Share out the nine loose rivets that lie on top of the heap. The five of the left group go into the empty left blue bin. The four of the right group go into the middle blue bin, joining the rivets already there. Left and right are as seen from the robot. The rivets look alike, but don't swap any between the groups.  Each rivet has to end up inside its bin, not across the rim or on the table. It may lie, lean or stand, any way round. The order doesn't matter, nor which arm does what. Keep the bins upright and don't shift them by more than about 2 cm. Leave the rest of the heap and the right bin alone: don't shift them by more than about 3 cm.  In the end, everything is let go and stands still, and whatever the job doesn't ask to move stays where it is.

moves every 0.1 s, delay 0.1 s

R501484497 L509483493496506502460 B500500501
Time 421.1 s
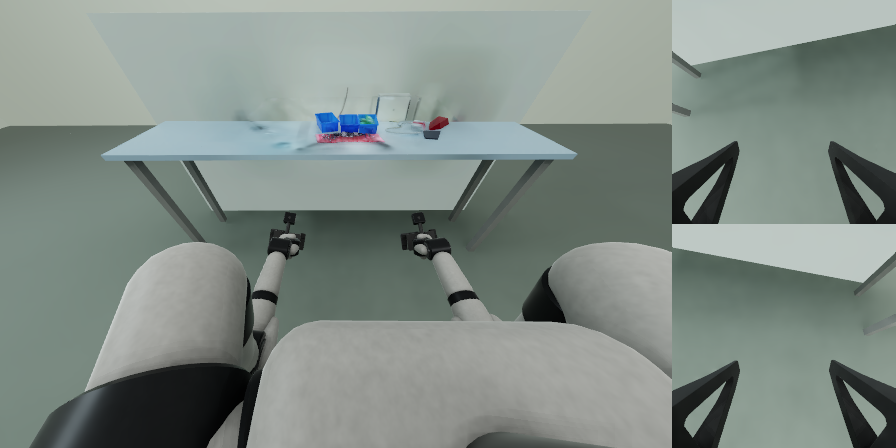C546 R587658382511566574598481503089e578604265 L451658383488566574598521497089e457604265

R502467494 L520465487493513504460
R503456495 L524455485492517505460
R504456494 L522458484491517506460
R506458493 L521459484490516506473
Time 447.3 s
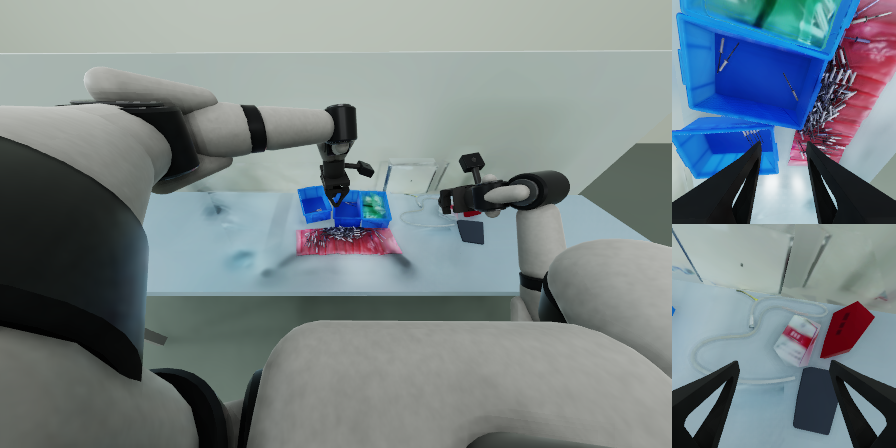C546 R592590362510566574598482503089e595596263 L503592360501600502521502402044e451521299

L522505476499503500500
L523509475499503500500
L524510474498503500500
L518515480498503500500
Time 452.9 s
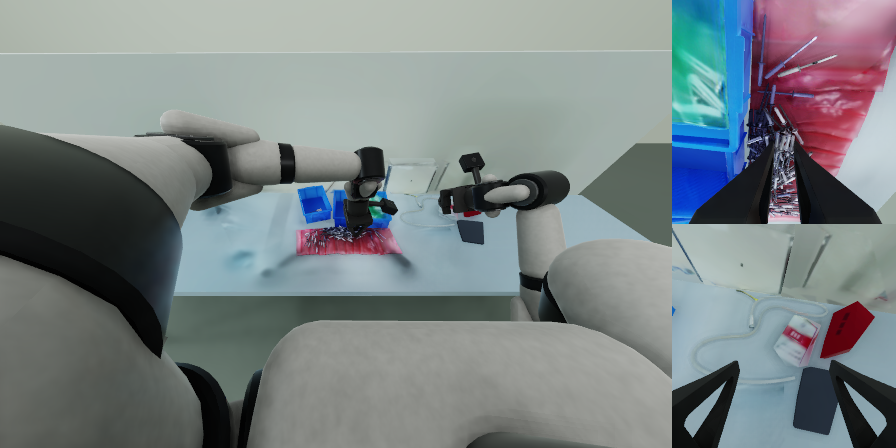C546 R592590362510566574598482503089e595596263 L517611347501600500512500401019e457528303

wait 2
L500479502
L499459503
L497453518501502500500
L494461532501504500500
L491482539501504501500
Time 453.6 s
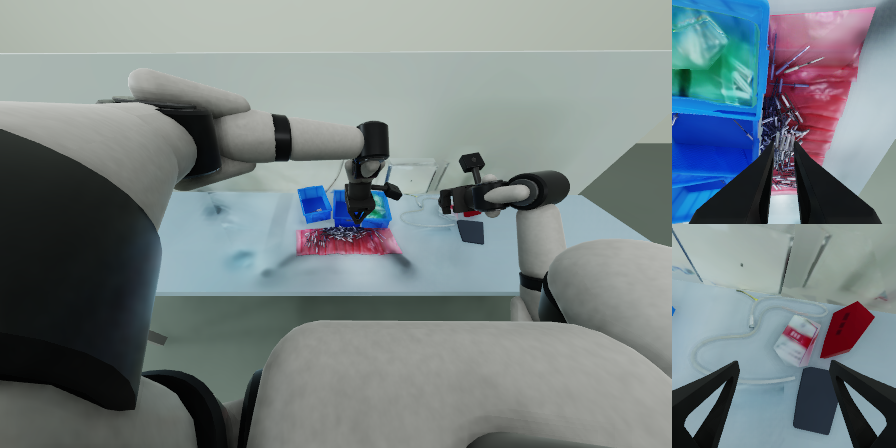C546 R592590362510566574598482503089e595596263 L517596353502600501509501400019e458520301

L492499536500503501500
L497508528499503501500
L499517518499503500500
L500523510499504500500
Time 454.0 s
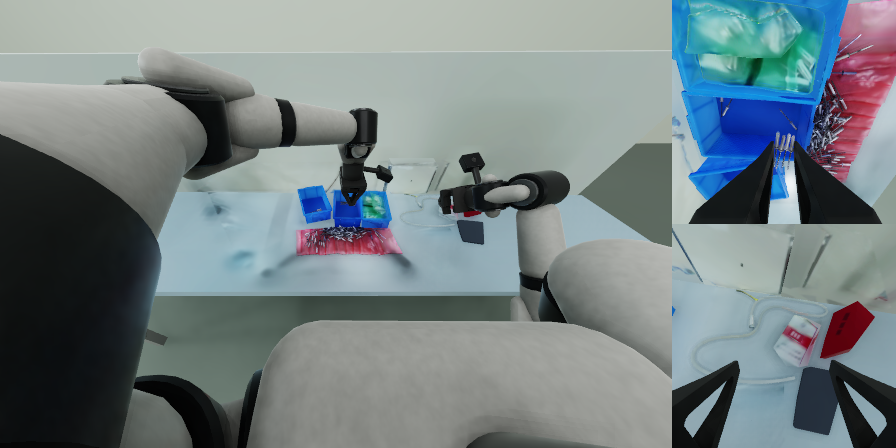C546 R592590362510566574598482503089e595596263 L514596366501600502505502400019e462518302

L500526506499503500500
L499521506
L500514505500502500500
L500512503
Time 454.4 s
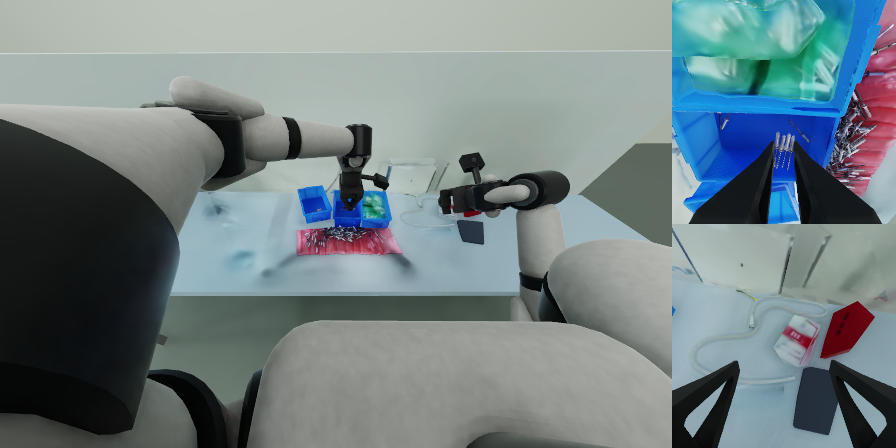C546 R592590362510566574598482503089e595596263 L514604368501600501502501400019e464523304

L500511501
L500511500
L500510500
L500509501
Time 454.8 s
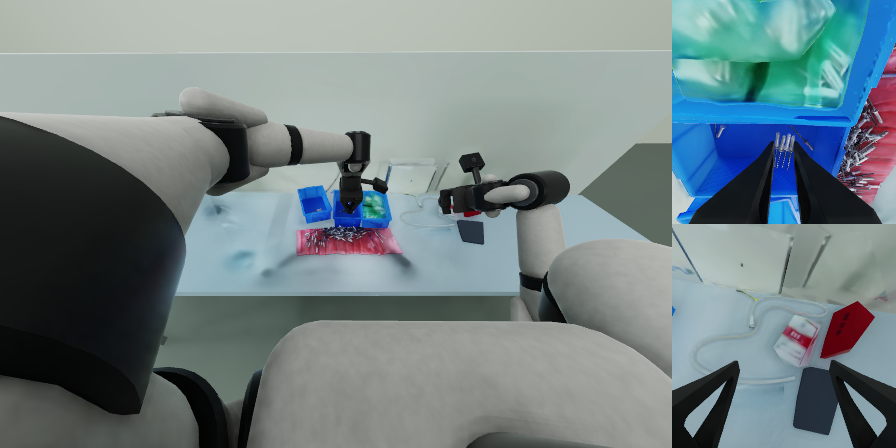C546 R592590362510566574598482503089e595596263 L514607368501600500502500400019e464525304

L500510501
L500509501
L500506500
L500503501
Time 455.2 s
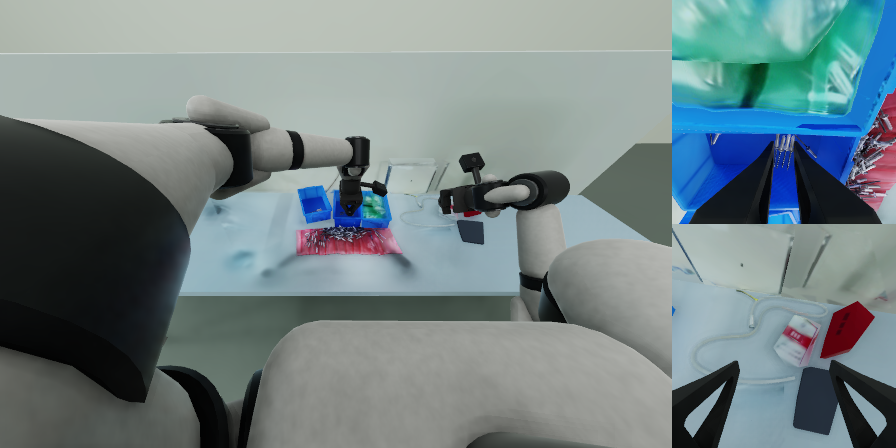C546 R592590362510566574598482503089e595596263 L514610368501600500502500400019e465526305

hold
hold
hold
hold
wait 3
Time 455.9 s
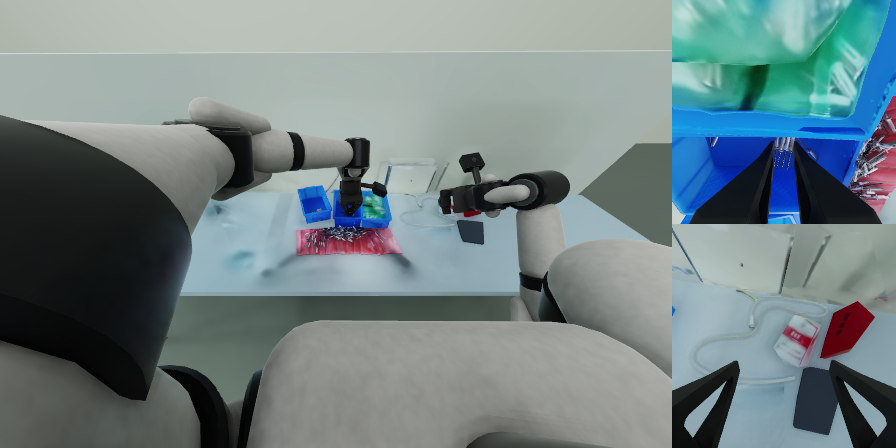C546 R592590362510566574598482503089e595596263 L514611369501600501501501400019e465527305

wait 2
L500499500500500500514
L500499500500500500510
L500499500500500500506
hold
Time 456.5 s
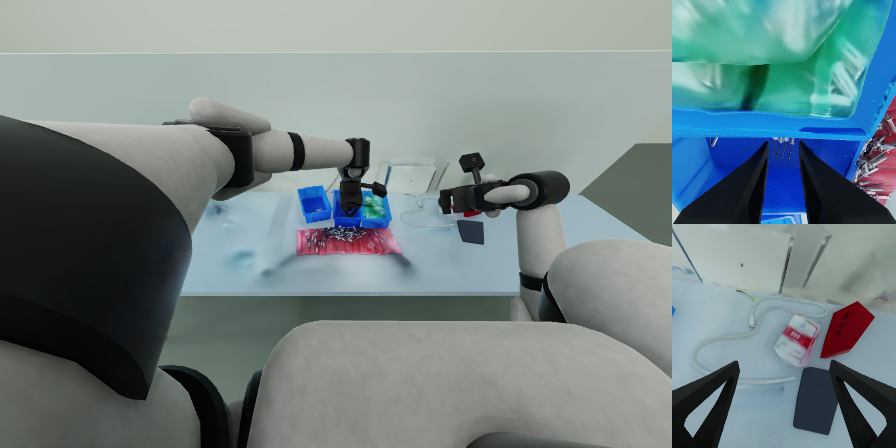C546 R592590362510566574598482503089e595596263 L514611369501600501501501400029e465527305

hold
hold
L499477499
L499456499
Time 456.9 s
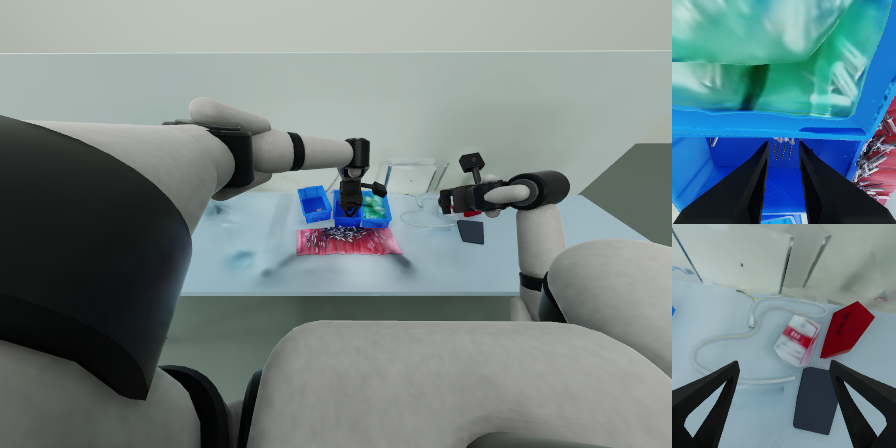C546 R592590362510566574598482503089e595596263 L514610368500600501501501400029e464524304

L493443493
L486443489
L481466485
L482484487
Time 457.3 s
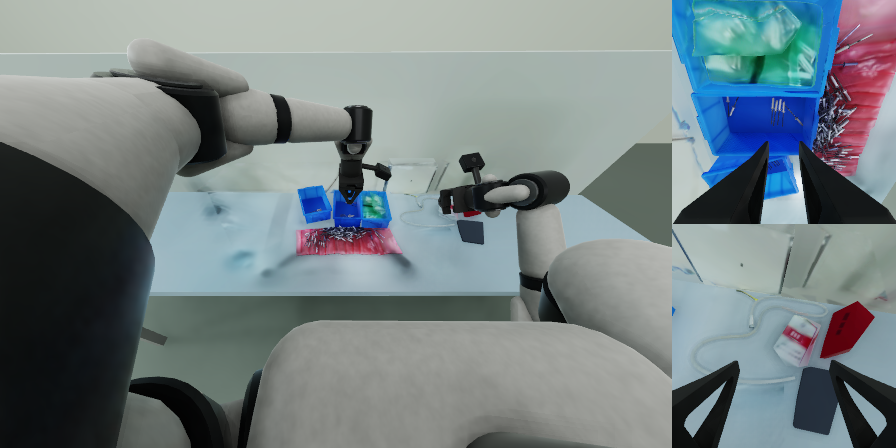C546 R592590362510566574598482503089e595596263 L511590365501600503499503400029e460515300

L486496487
L489497489
L491495493
L492495494
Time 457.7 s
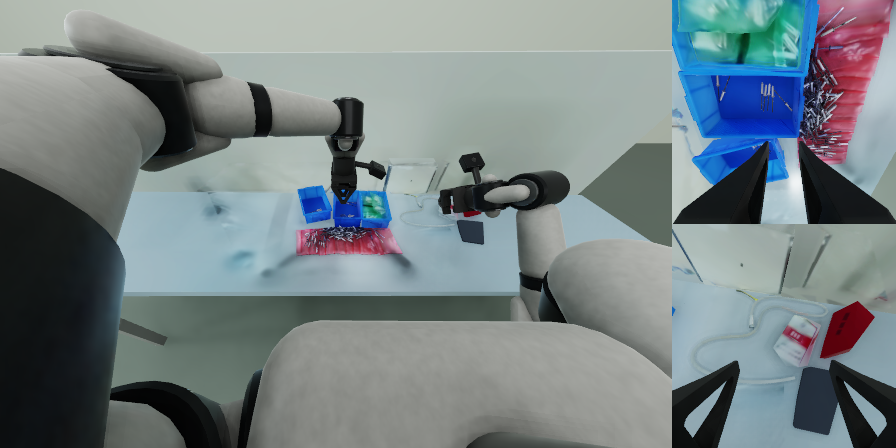C546 R592590362510566574598482503089e595596263 L507589361501600501499501400029e455512297

L492496493
L492497493
L493496493
L494497495
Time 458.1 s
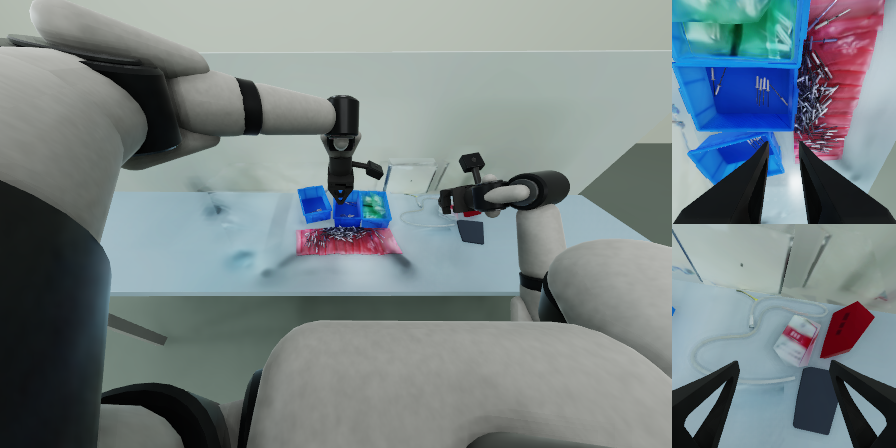C546 R592590362510566574598482503089e595596263 L505589359501600501499501400029e453511296

L496497497
L498498498
L499499498
L499499498
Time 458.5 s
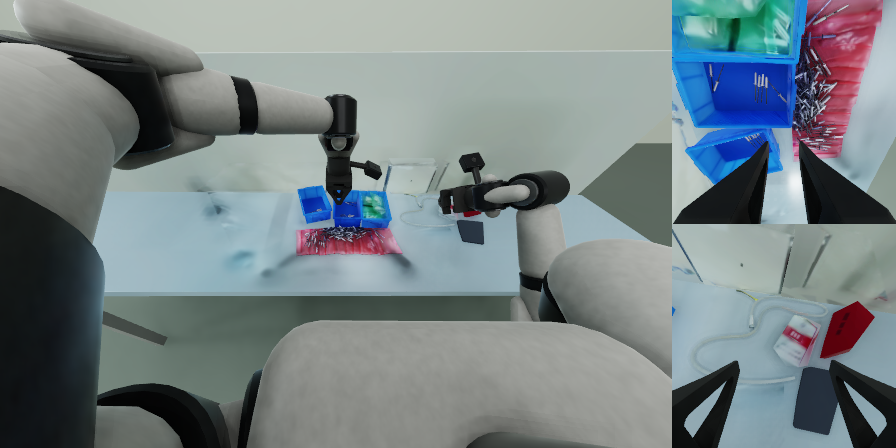C546 R592590362510566574598482503089e595596263 L504589359501600501500501400029e452510295

L499498499
L499499499
hold
hold
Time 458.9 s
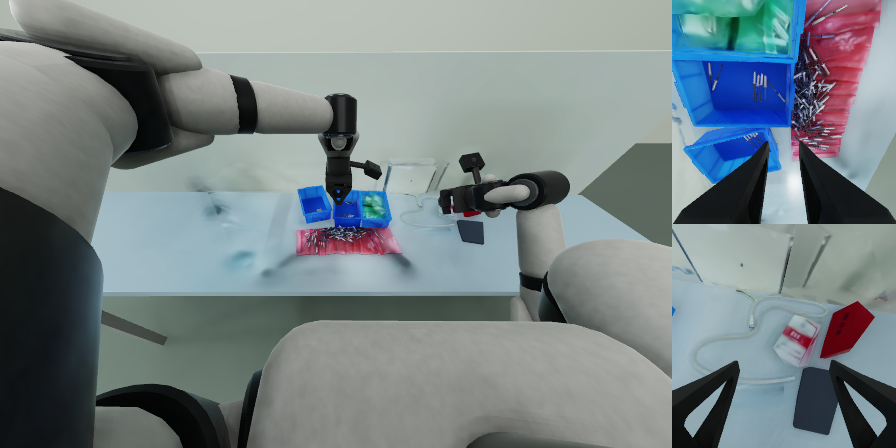C546 R592590362510566574598482503089e595596263 L504588358501600501501501400029e452510295

hold
hold
hold
hold
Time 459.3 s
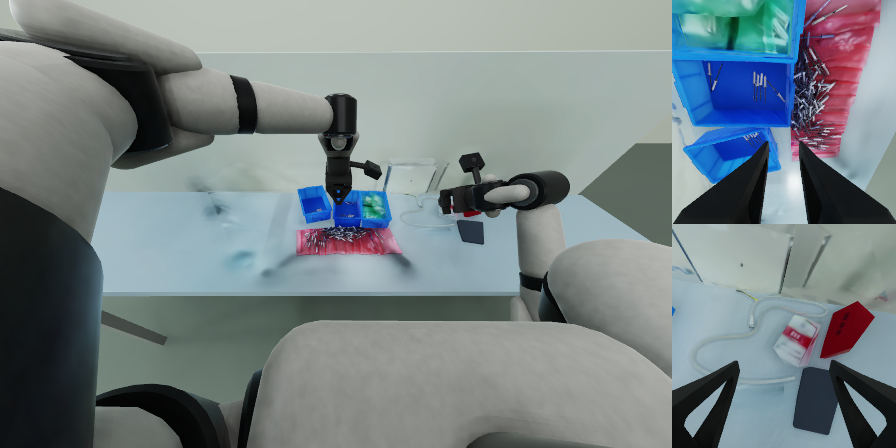C546 R592590362510566574598482503089e595596263 L504588358501600501501501400029e452510295

hold
hold
hold
hold
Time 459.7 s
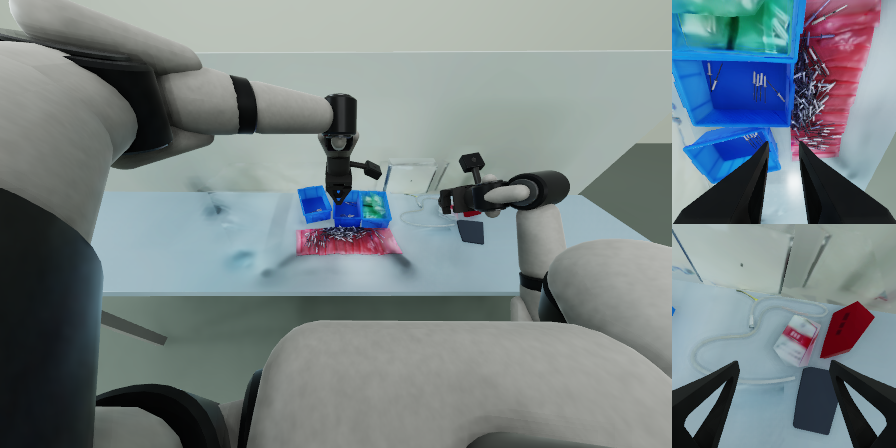C546 R592590362510566574598482503089e595596263 L504588358501600501501501400029e452510295

hold
hold
hold
hold
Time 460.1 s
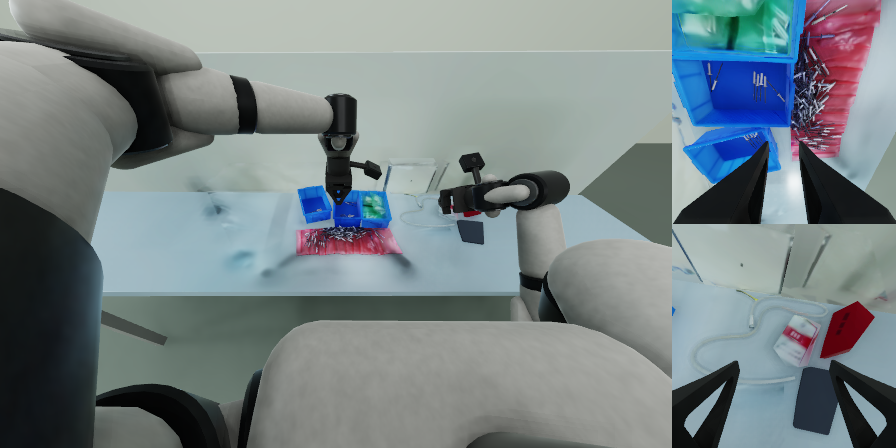C546 R592590362510566574598482503089e595596263 L504588358501600501501501400029e452510295

done
